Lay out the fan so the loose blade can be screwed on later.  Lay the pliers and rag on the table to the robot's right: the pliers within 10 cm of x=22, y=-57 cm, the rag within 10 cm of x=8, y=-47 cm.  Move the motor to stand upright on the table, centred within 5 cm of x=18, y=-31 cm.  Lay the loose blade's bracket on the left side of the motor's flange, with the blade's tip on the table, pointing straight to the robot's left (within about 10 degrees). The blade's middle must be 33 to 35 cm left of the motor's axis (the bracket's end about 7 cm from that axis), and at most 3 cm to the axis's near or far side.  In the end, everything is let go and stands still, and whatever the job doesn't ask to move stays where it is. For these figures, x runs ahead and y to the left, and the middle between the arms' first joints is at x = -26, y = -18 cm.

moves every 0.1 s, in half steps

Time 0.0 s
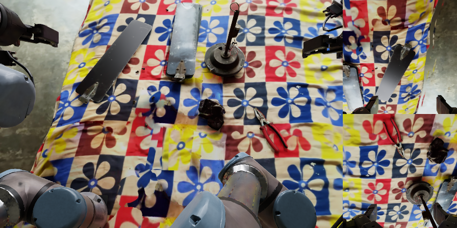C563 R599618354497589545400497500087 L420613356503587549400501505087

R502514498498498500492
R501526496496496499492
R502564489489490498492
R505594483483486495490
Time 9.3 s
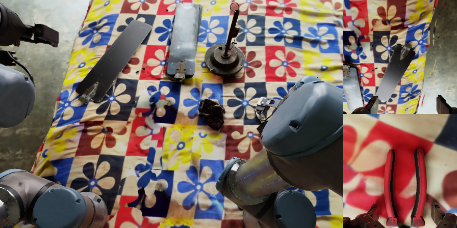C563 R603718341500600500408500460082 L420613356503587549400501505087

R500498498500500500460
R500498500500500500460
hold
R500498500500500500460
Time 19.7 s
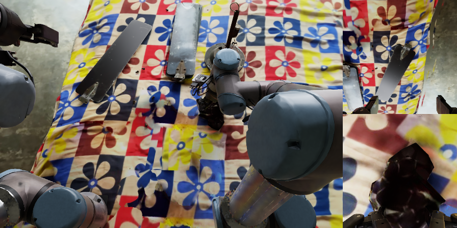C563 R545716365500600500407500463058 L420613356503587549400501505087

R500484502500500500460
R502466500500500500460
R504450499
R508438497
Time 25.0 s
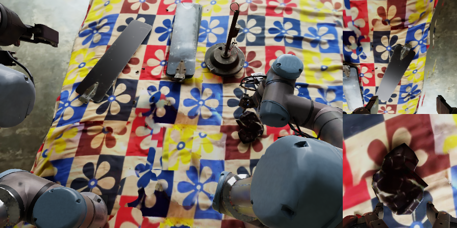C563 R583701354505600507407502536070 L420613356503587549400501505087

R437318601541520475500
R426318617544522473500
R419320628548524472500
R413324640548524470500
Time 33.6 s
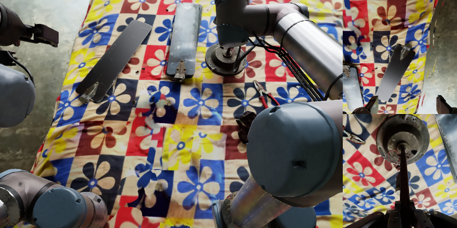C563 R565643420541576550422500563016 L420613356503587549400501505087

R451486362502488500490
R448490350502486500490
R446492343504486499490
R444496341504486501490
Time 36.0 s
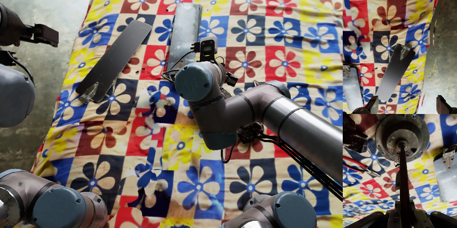C563 R543651365539568562414502551016 L420613356503587549400501505087

hold
R498500500500500500540 L499514504498502500478
R498500500498500500540 L497526507494504501478
R498500500498500500540 L494564515488510504478
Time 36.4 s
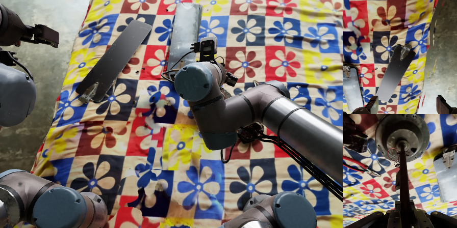C563 R543652365539568562414502551021 L420614356503587548400501505082

R498500500498500500540 L492596524483514505490
R492486491500500502540 L489640532475522508490
R489476482500500502540 L486676541467526509500
R478446465500500502533 L483702545463530510500
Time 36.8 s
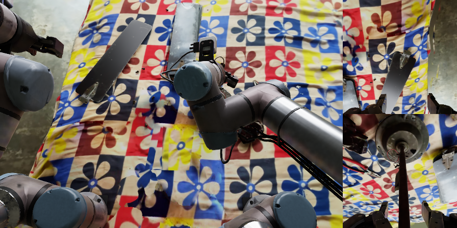C563 R542651364538569561414502551060 L419629360504592540401498513065

R470418450502500500532 L482720550459534511500
R466376443502500500522 L480728550457534511500
R464342439502500500508 L479734548457536511500
R472326452 L481734546457534511500
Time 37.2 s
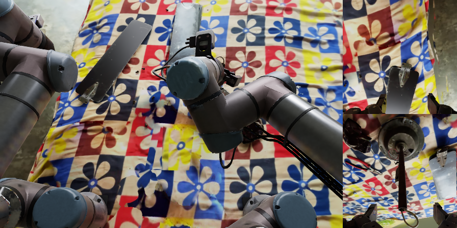C563 R538638358538569562414502551087 L416656367504597522404497528066

R482322462 L480734542457534511500
R490350477 L483716535463530510500
R496378486 L485696531467526507500
R499418492 L489656522475520506500
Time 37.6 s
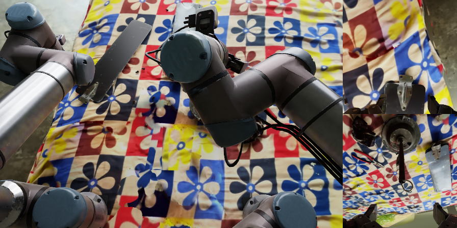C563 R536619355538569562414502551087 L415682372501600506408499540066

R501450496 L492622515483514505500
R502472498 L495580509488510502500
R502486498 L497548505494506501500
R502492498 L496526501
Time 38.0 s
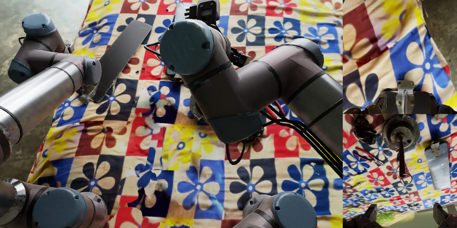C563 R536615355538569562414502551087 L414693373500600500411500545066

R502494498 L498512500
R502496500 L498506500
L500504500
hold
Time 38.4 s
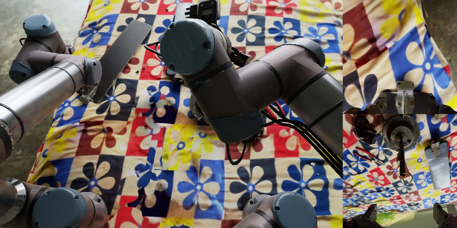C563 R536614355538568562414502551087 L414694373500600500411500545066

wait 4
L500510500
L500520500
L500546500
L498568500
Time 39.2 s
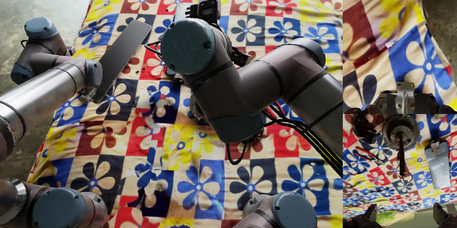C563 R536614355538568562414501551087 L414697373500600500411500545066

L498590502
L498604502
L500600500
L500590500
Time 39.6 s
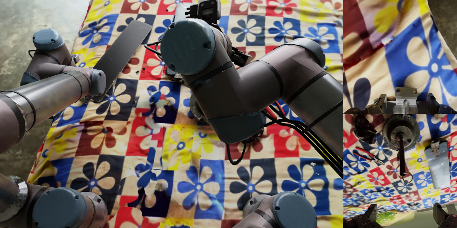C563 R536614355538568562414501551087 L414708373500600500411500545066

L500568500
L500548500
L500530500
L500516500
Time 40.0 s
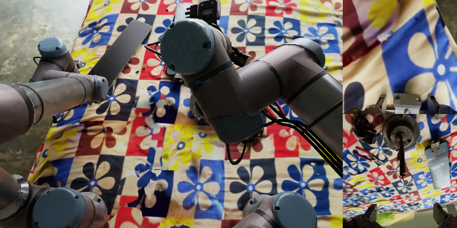C563 R536615355538568562414502551087 L414715373500600500411500545066

L500508500
hold
hold
hold
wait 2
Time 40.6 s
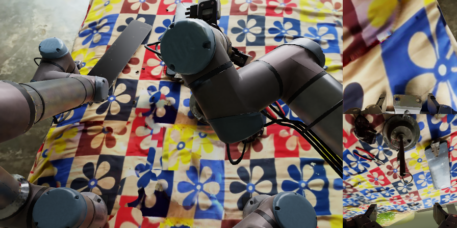C563 R536615355538568562414502551087 L414716373500600500411500545066

L500500500500500500460
L500498500500500500460
L500498500500500500460
hold
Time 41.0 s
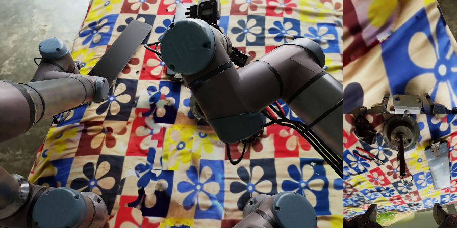C563 R536615355538568562414502551087 L414716373500600500411500545048

L500498500500500500460
L500496500500500500460
L500490500498500502460
L500482502496500503460
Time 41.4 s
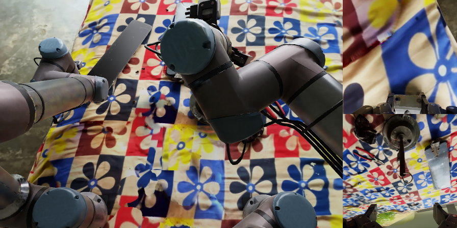C563 R536615355538568562414502551087 L414715373500600499411500545042

L500464502494500503490
L501448504491498506490
L501434504489498506490
L501426504487498508490
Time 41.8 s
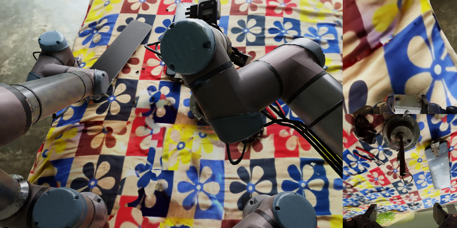C563 R536615355538568562414502551087 L414710373498600496411500545042

L503434504487500506490
L503444504489500506490
L502462502492500503490
L500476502
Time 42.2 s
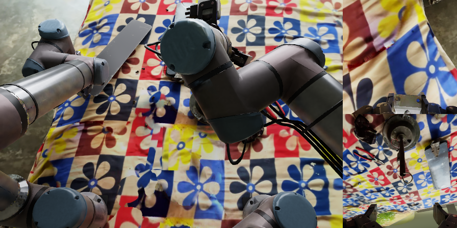C563 R536615355538568562414502551087 L414703374496600491411500545042

L500486502
L500494502
L500496502
hold
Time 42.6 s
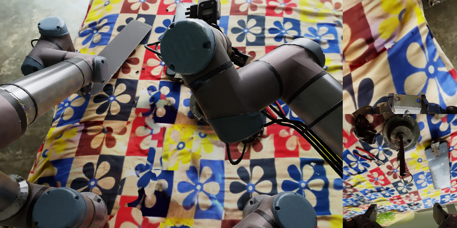C563 R536615355538568562414502551087 L414702374495599490411500545042

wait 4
R508500499 L508500499500498500490
R514500500 L516500499500494500490
R534500499 L536502498498486502490
R553502500 L552502496496478503490
R579502499 L580502493494468503490
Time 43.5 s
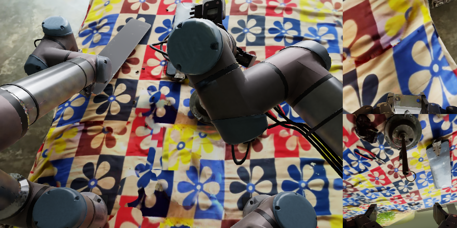C563 R540614355538568562414501551087 L417702374495599490408500540042

R601502498 L602502492492460501490
R623502496 L628502490492450501490
R641502496 L648502488490442502490
R653502496 L662502486488436502490
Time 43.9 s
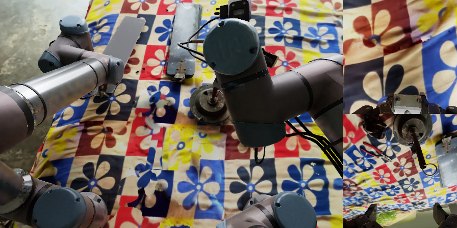C563 R554614354538568562414501551087 L432702373497599486402500521042

R659502497 L670504487488434502490
R661502496 L674504486488432500490
R663502496 L676504486488432500490
R655502495 L676504486488432498490
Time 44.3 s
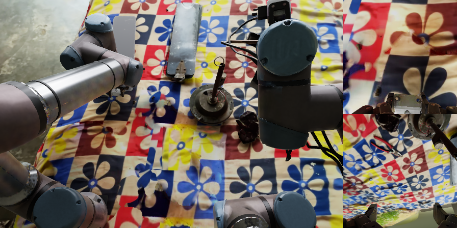C563 R573614354538569562414501551087 L453702372502598482400500493042

R649502496 L676502484488432498490
R629500495 L672502485488432498490
R613500496 L670502487488432498490
R587500498 L664502488489432496490
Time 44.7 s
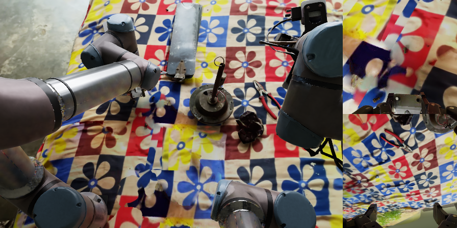C563 R589614354538568562414501551087 L474702370508597478406500465042

R566502497 L660504488489432496490
R542502499 L654504489489432496490
R526502500 L648504488491432495490
R514502500 L638502490491432495490
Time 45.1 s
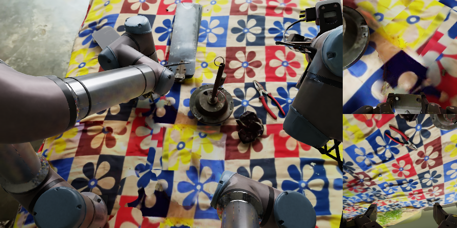C563 R596614354538568562414502551087 L492702369517596478420500440042

R508502499 L632502491493432493490
R504502499 L620502491493432493490
L612502492495432493490
L600504492495430495490
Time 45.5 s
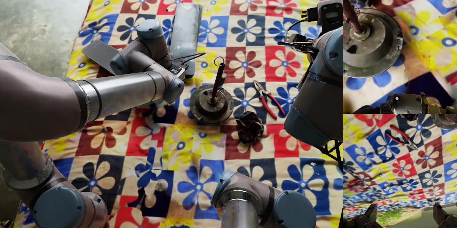C563 R596614354538568562414501551087 L508702369525595482440501420042

L590504492495430495490
L578504494495430497490
L566504493497432496490
L552504496497434496490
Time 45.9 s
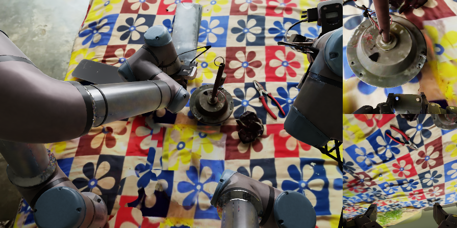C563 R596614354538568562414501551087 L518702368531594489466500406042

L542504497497438496490
L530504497498446498490
L522504498498452498490
L514502498500464498490
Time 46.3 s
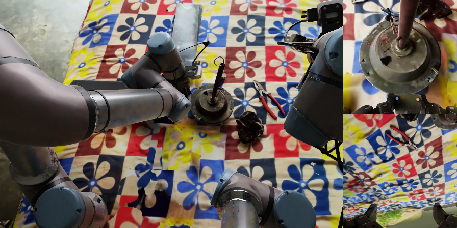C563 R596614354538568562414501551087 L522702368534594496489500401042

L508502499500472500490
L504502497500482500490
L502502498500490500490
hold
